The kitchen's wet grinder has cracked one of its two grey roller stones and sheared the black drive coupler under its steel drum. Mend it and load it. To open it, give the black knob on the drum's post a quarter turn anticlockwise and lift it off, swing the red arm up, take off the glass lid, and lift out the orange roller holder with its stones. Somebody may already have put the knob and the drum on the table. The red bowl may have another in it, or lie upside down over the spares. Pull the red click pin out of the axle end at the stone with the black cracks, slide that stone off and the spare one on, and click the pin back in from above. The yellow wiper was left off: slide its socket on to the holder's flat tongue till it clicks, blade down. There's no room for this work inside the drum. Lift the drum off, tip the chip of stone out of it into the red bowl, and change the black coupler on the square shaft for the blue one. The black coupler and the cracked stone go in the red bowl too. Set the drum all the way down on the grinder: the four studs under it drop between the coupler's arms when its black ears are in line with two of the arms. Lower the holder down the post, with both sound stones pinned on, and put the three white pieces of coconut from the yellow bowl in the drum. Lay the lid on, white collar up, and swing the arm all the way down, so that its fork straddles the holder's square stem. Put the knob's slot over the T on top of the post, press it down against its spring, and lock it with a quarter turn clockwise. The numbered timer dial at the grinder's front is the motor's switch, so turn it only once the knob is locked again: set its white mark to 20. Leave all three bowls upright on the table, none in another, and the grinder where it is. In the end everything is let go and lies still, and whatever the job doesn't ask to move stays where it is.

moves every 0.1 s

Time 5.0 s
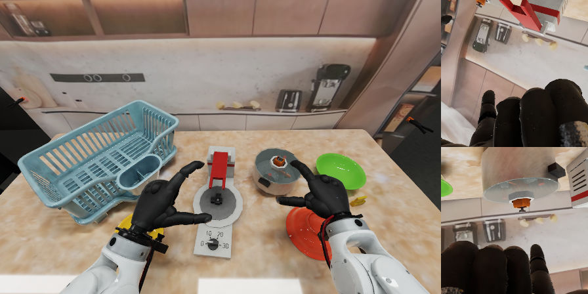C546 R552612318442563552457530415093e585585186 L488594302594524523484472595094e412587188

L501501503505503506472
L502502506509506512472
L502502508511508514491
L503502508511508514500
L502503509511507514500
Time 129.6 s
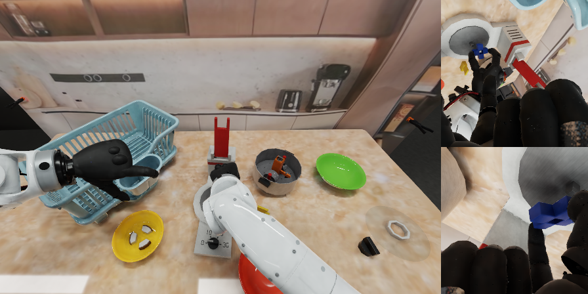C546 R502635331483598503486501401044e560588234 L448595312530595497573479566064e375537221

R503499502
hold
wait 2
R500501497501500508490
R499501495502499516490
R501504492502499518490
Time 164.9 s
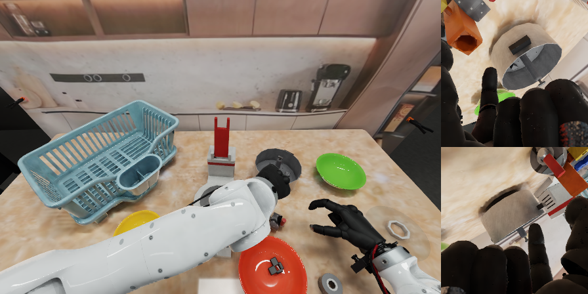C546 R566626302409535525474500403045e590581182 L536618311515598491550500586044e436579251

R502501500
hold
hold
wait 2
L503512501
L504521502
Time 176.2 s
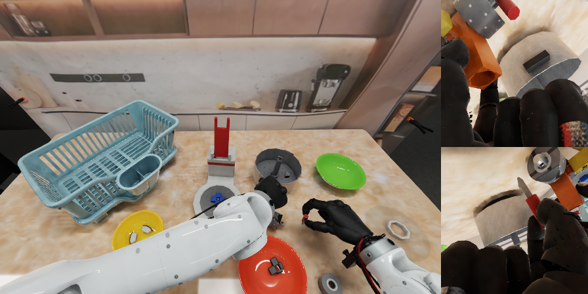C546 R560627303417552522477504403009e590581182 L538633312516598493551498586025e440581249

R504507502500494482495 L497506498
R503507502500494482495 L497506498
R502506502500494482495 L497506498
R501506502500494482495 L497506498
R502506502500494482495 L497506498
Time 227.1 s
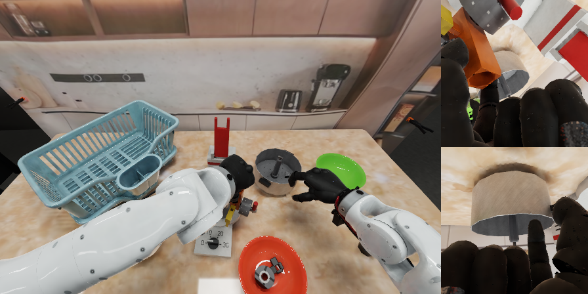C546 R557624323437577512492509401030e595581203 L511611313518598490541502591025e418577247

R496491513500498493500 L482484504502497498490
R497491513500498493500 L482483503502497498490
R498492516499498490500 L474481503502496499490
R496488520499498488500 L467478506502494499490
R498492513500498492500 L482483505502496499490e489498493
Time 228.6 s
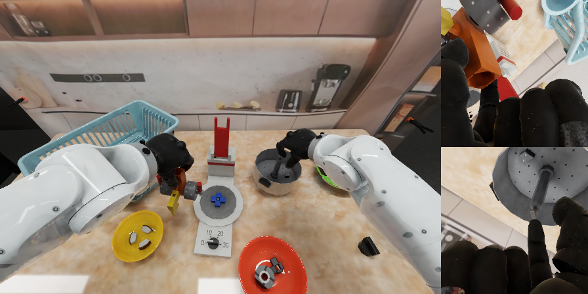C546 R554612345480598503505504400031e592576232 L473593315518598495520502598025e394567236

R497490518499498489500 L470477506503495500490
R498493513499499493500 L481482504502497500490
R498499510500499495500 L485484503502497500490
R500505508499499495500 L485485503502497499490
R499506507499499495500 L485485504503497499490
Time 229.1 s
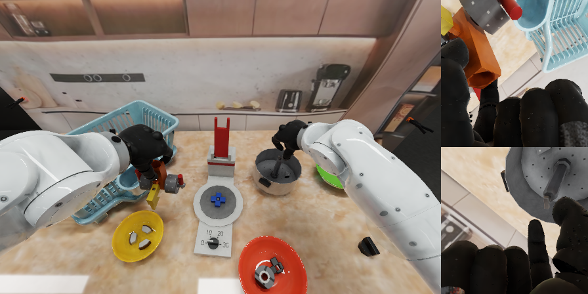C546 R553611350492600501507502400031e588574239 L462588316517598496513502599025e388562232

R500504506500499496500 L489487503503498500490
R499504504499499497500 L492488503
R499503504 L494489503
R499502504500500498500 L494489503502499499490
R500502504500500497500 L495490502
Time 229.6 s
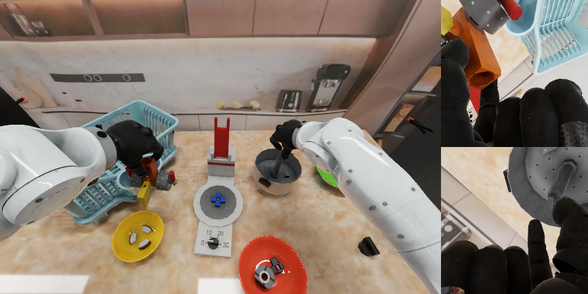C546 R553613352497600501508501400031e587574242 L458585317517599497511501599025e386559231

R500502503 L495490503
R500502503500499498500 L495490503502499499490
R500502502 L497491503
L499493502
L501494502
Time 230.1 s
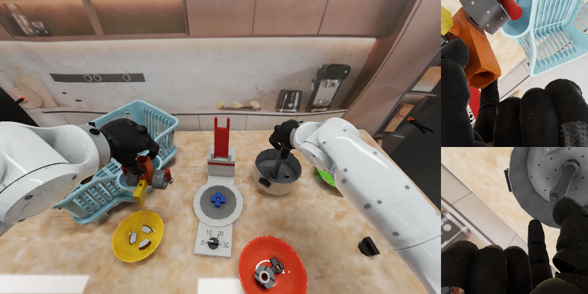C546 R553614353499600501509501400031e586573243 L456584317517598497509501600025e385558230

L501493502
L501493502
L501493502
L501496502
L501497501
L501498501
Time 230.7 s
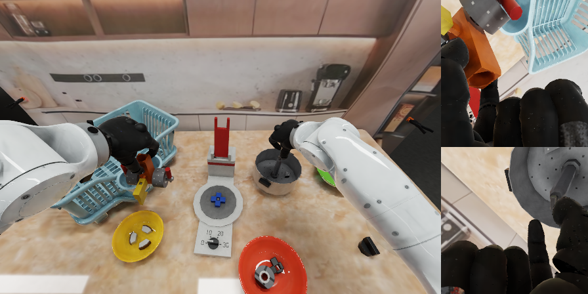C546 R553614353500600501509501400031e586573243 L456583317518598498510500600025e385558230

hold
hold
hold
R500510501500501500506
R499517501499501500506
R498520499
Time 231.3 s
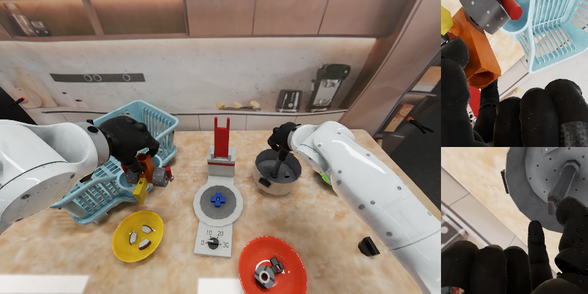C546 R553617354500600500509500400035e585574243 L456583317518598499510500600025e385558230

R499515499
R500513499
R501511499
R501510498
R500509499
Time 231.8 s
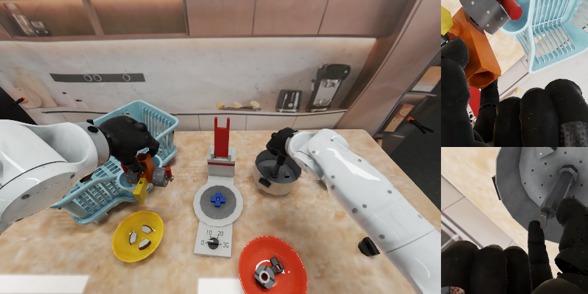C546 R553622354500600500508500400035e584575243 L456583317518598499510500600025e385558230

R500509499
R500509499
R501508499
R500505499
R500502499
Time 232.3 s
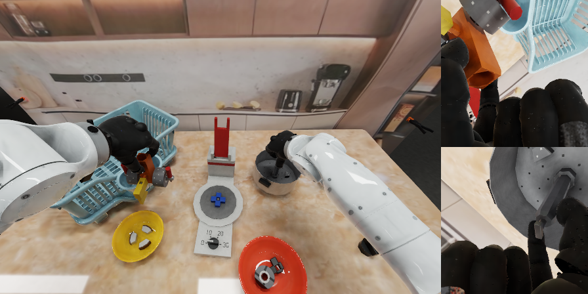C546 R553625354500600500508500400035e583575243 L456583317518598499510500600025e385558230

hold
hold
hold
R500500500500501500463
R500500500500501500463
R500500500500500500489
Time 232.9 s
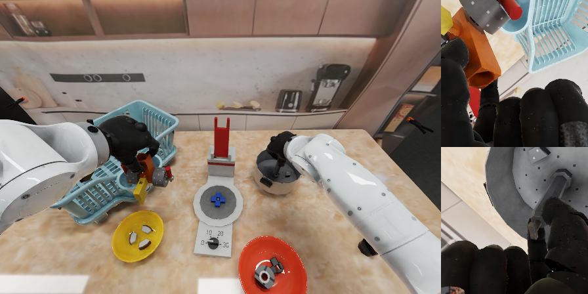C546 R553626354500600500508500400016e583575242 L456583317518598499510500600025e385558230

R500499500500500500488
R500499500501500500488
hold
hold
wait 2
R501491500
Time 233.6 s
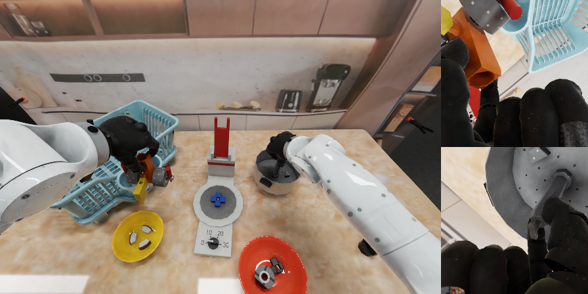C546 R552626353500600500508500400016e583576242 L456583317518598499510500600025e385558230

R501482500
R500476502
R500475503
R496471485496499502490
R492468467491497503490
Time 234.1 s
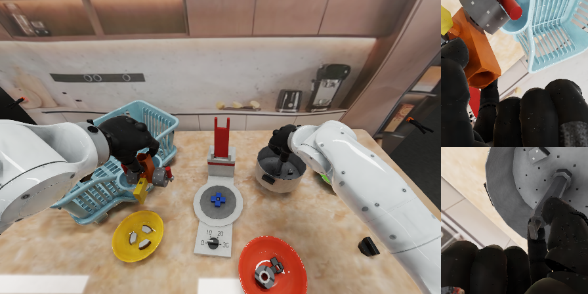C546 R551615348498600494509494401016e586574242 L456583317518598499510500600025e385558230

R491475464492497503490
R492486467493497503490
R492494466491497503490
R495495478494498502490
R495494478495498503490
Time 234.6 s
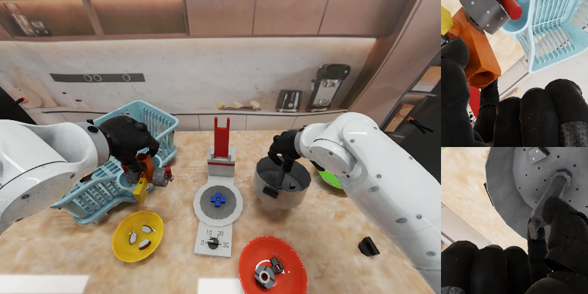C546 R547609332494598480514481403016e590575237 L456583317518598499510500600025e385558230

R494493470493498503490
R494493466492498503490
R495494478494498502490
R496494478494498502490
R494492471493498503490
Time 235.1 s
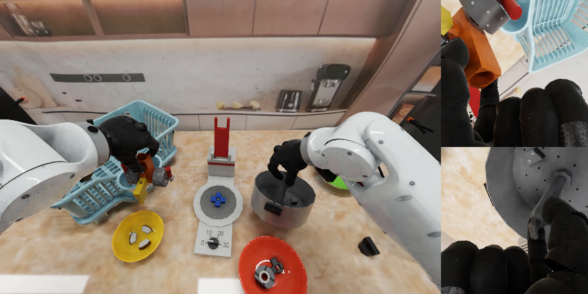C546 R544607317490594466519468407016e592575233 L456583317518598499510500600025e385558230

R493491467492498503490
R495494477494498502490e511493496
R495494478495498502490e514490497
R495492471493498502490
R492491466491497503490
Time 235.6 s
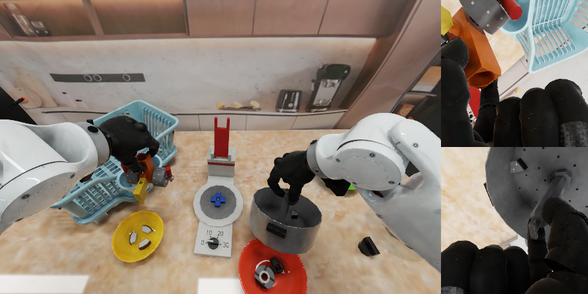C546 R541603302487587453525457413016e597573230 L456583317518598499510500600025e385558230

R495494477494498502490
R496493478495499502490e516486498
R494491471493498503490e521481497
R494491468492497502490
R495494477494498501490
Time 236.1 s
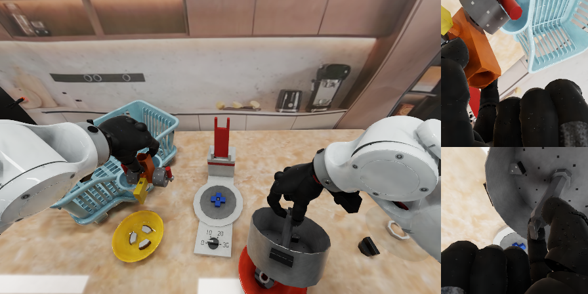C546 R537599288485580442529447420016e603568228 L456583317518598499510500600025e385558230

R495495476493500502490e513485499
R494492470490502503490e517481497
R495493469490501502490
R494496477489506503490
R495500482487512503490e510488497
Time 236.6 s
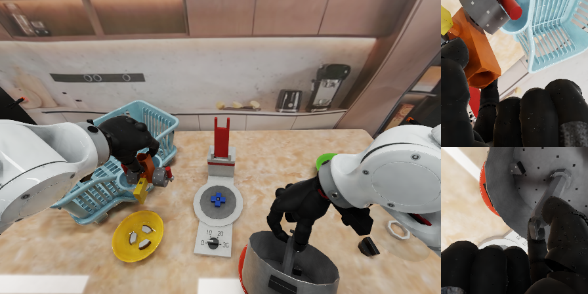C546 R534597275476567430527435429016e608563226 L456583317518598499510500600025e385558230

R497502490488515502490e511485498
R500505496490516500490
R499505499490517502490
R499506499490517503490
R500506501490517503490e508491493
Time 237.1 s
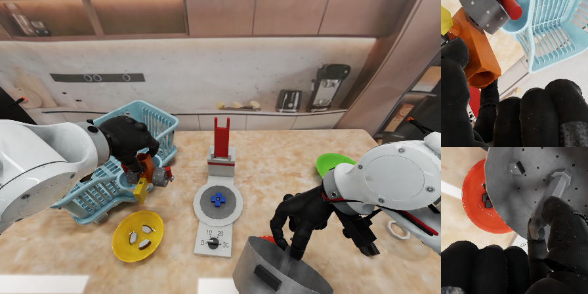C546 R532599273451552429510423437016e611560224 L456583317518598499510500600025e385558230

R500506500490517504490e508490493
R502508501491517504490
R500508500491517505490
R500508500491517506490
R500508500492517506490
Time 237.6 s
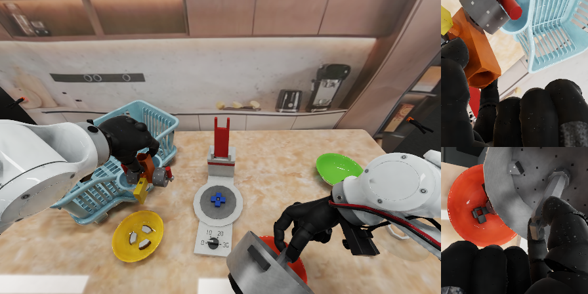C546 R532602273429537440500415447016e613558218 L456583317518598499510500600025e385558230

R501509501492516507490
R501508501492516509490
R502508502492516510490
R502508501492515511490
R503507502492513513490
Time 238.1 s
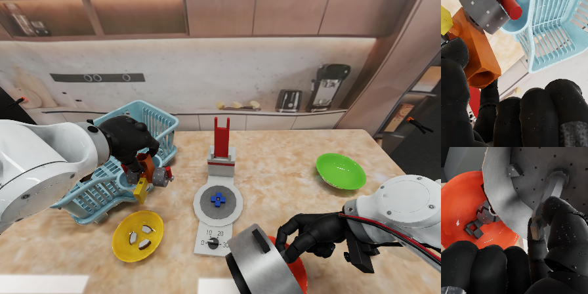C546 R532606274409514461503408461016e613562207 L456583317518598499510500600025e385558230

R505507502493513514490
R508508503493512515490
R510508503494510517490
R512509504495508518490
R514509503495507518490
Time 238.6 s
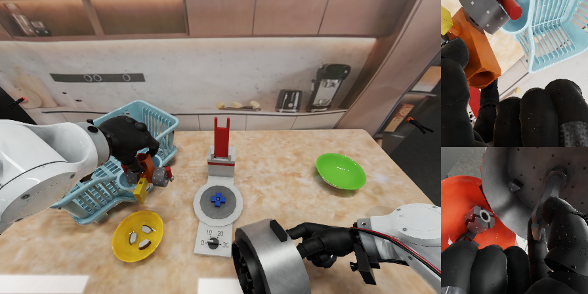C546 R536609275404483477524409468016e609568199 L456583317518598499510500600025e385558230

R514509503496505518490
R512509503497503515490
R509507504498503512490
R504503502499502507490
R503503501499501507490
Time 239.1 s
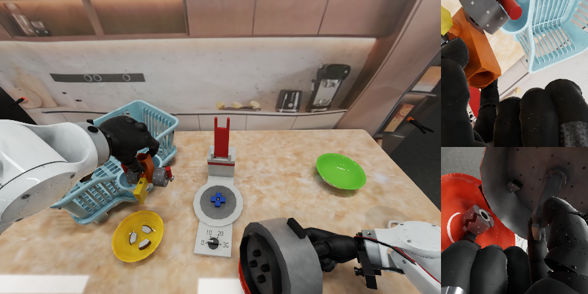C546 R541613277408464482540414469016e605573198 L456583317518598499510500600025e385558230

R504502501500500509490
R505504502499501509490
R505504502499501509490
R504504502499501508490
R502502502499501505490
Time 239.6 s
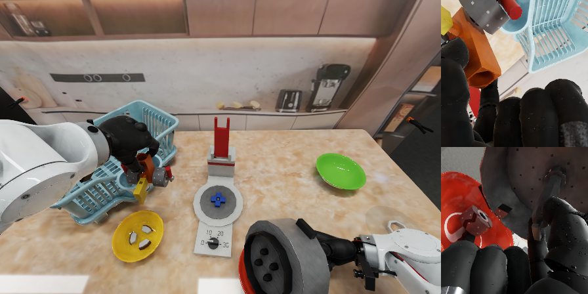C546 R544615277414451483551420469016e601576201 L456583317518598499510500600025e385558230

hold
hold
hold
hold
hold
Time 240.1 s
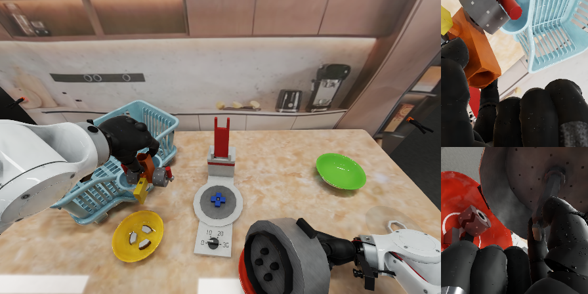C546 R543615277415450483553421469016e601576201 L456583317518598499510500600025e385558230

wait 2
R495493499501499492490
R490486498501499483490
R488480496503497480490
R486481494503496481490
R486485495503495481490
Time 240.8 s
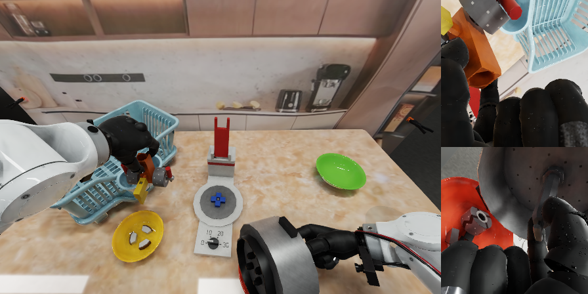C546 R538609276405477480528409469016e608569198 L456583317518598499510500600025e385558230

R486487495504494481490
R487489496506492483490
R488490495506490484490
R492491497506489484490
R494491497507488485490
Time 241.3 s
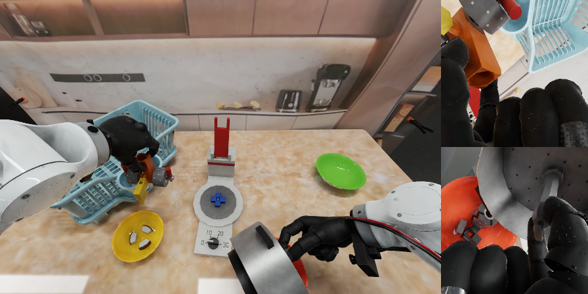C546 R533605275406506467506407465016e613562204 L456583317518598499510500600025e385558230

R496491497508486487490
R497492497508485489490
R498492499508485490490
R499491499508484491490
R500491500509484492490
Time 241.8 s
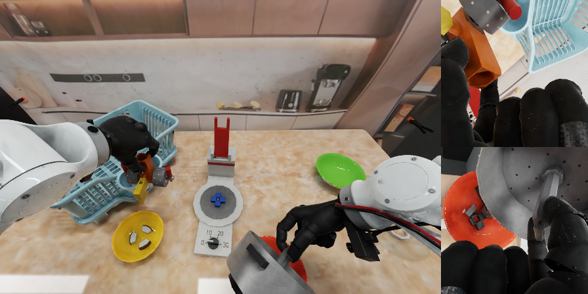C546 R532601273421530446499412453016e614558215 L456583317518598499510500600025e385558230

R501492500509484492490
R500493502509484493490
R497493505510484494490
R494495509511484494490
R492496512512485495490
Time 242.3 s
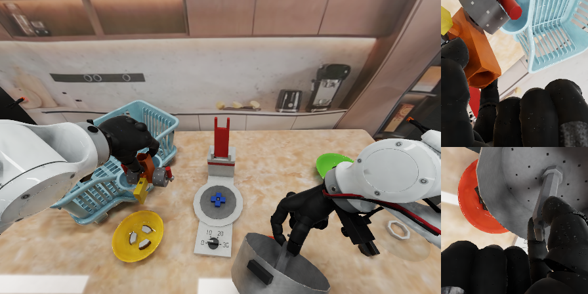C546 R531598275447551432505422437016e612557226 L456583317518598499510500600025e385558230

R488498517513486496490
R486500520514487496490e491498523
R483501523515488496490e490498523
R483503527516489496490
R481503527515489497490
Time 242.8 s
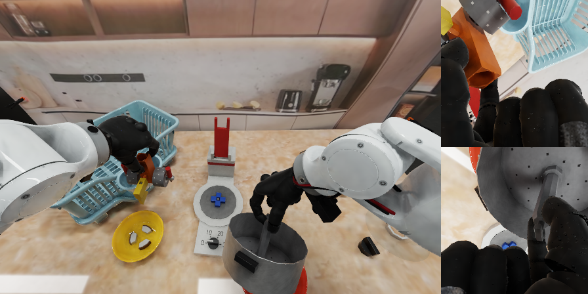C546 R524598287467572439517440421016e606558236 L456583317518598499510500600025e385558230

R481504528515489497490
R481503528516489497490
R481503528516489497490
R481504528516488498490
R481504528515489498490
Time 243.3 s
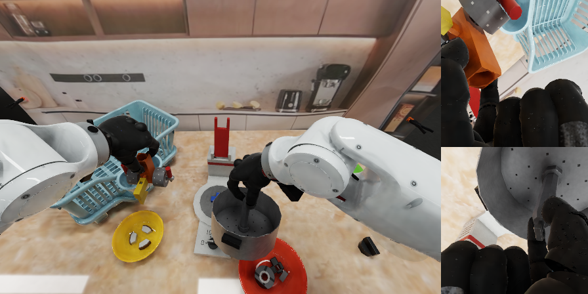C546 R514600301483588457532463413016e598561245 L456583317518598499510500600025e385558230

R482504527515489497490
R481504528516489497490
R481504528516489497490
R481504527515489497490
R481504527515489497490
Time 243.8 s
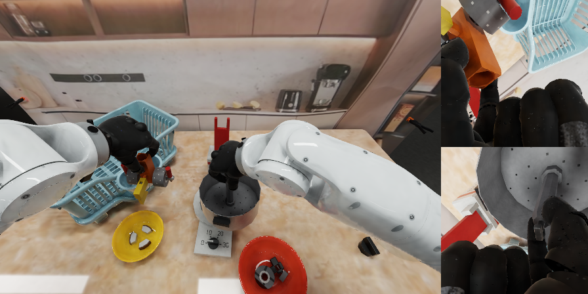C546 R504603315495598481549486414016e592562250 L456583317518598499510500600025e385558230

R484505525514490497490
R490504517509494499490
R494509510505497499490
R496512508505497499490
R496513506504497500490
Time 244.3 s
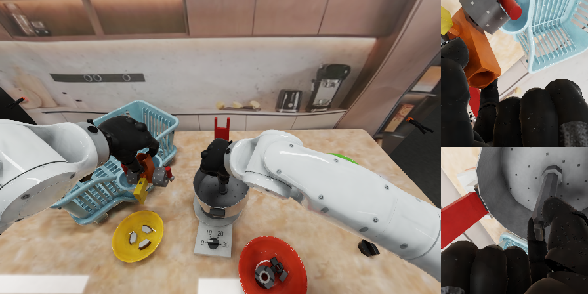C546 R500606322499600494557496418016e589562252 L456583317518598499510500600025e385558230

R497511505
R497508504502499499490
R498507504
R498506504502499500490
R498506504503498500490
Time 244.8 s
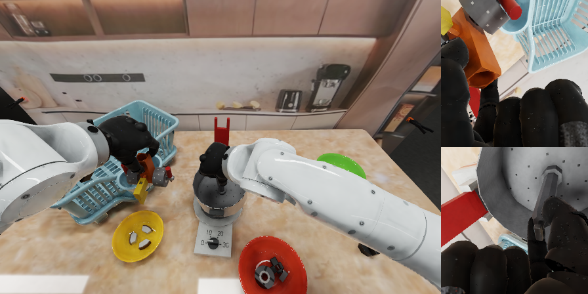C546 R499611324500600497559498419016e587563252 L456583317518598499510500600025e385558230

R498506504503498500490
R498505503
R499502501
hold
hold
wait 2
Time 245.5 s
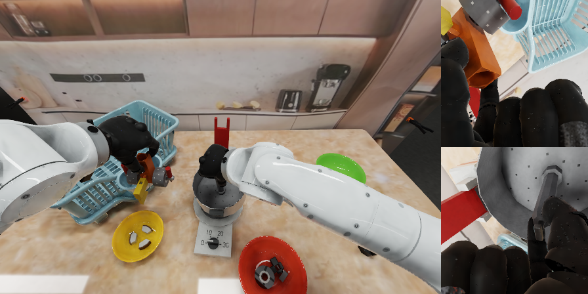C546 R498613324500600499560499420016e587564252 L456583317518598499510500600025e385558230

hold
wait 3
R500501501497500502490
R500502501494501504490
R501503503493501504490
R499502502493501504490
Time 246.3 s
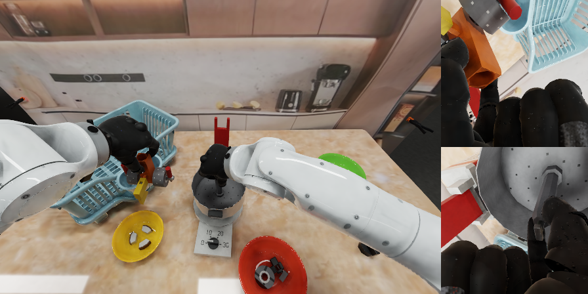C546 R498614324495599491560496420016e586564252 L456583317518598499510500600025e385558230

R499502502494501504490
R499501502494501504490
R500501502496500502490
R500500502
R499499502
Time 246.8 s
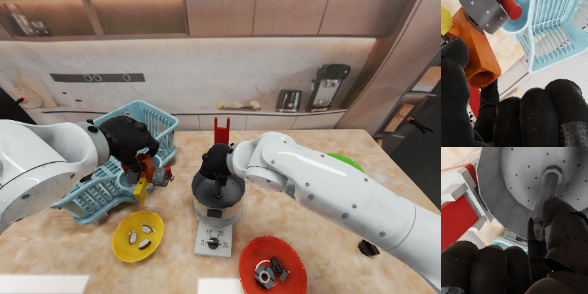C546 R498615325491598484560493420016e586564253 L456583317518598499510500600025e385558230

R499499501
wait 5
R499501500
R499503500
R500505499
R501506499
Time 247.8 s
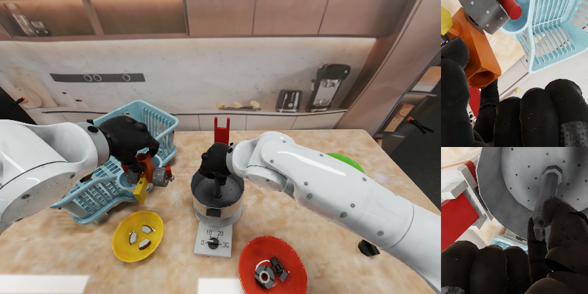C546 R497614325490598485560493420016e585564253 L456583317518598499510500600025e385558230

R501507499
R501507499
R500507498
R500507498
R500508499
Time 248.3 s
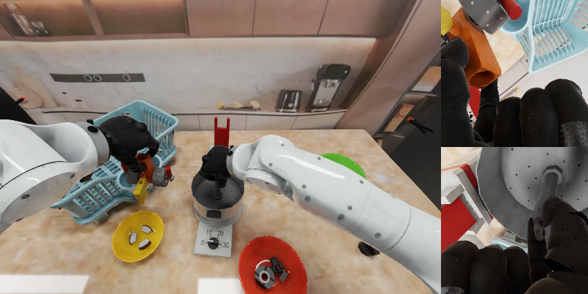C546 R497617325490598484560493420016e585565252 L456583317518598499510500600025e385558230

R500508499
R500508498
R500507498
R500505498
R500503499
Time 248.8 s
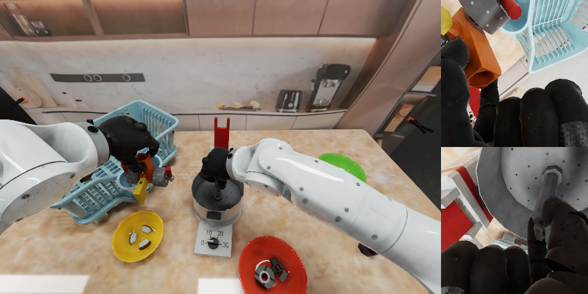C546 R497619325490598484560493420016e585565252 L456583317518598499510500600025e385558230

R500503499
R501503499
R501502499
R501502499
R501502499
R501502499
R500500500
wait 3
R500500500500500500526
R500500500500500500526
R500500500500500500517
hold
hold
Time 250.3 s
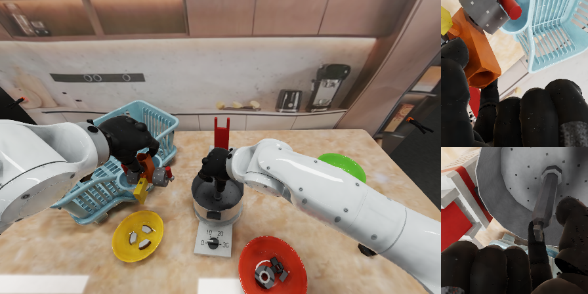C546 R497619325490598484560493420034e584565252 L456583317518598499510500600025e385558230

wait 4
R500487500
R500475500
R500470502 L514500503
R501474502 L529500506
R501478501 L534500506499501499490
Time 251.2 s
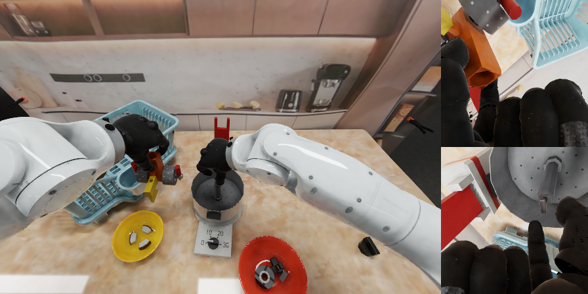C546 R497609325490598484560493420035e586563253 L463583319518598498510500600025e391562236

R514484499501501500500 L532500507499501498490
R528488497501503500500 L533500508
R532491497501504499500 L532500507
R531499495501503499500 L531500506
R532506494501503499500 L530500506500501499490
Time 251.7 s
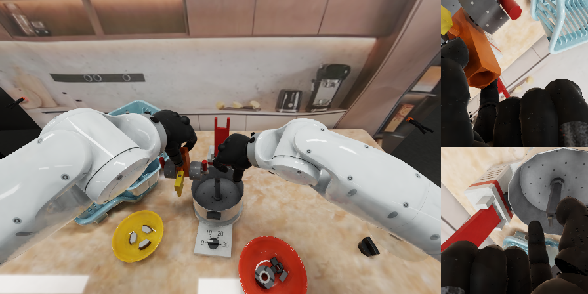C546 R510605323491599486556494417035e595560248 L480583322520598498511500599025e403567246

R536510494501504499500 L531501506
R523505496 L519501505
R524506496500503499500 L520501504499500499490
R529507495501503499500 L525502506
R537509495501504499500e518497477 L531502506
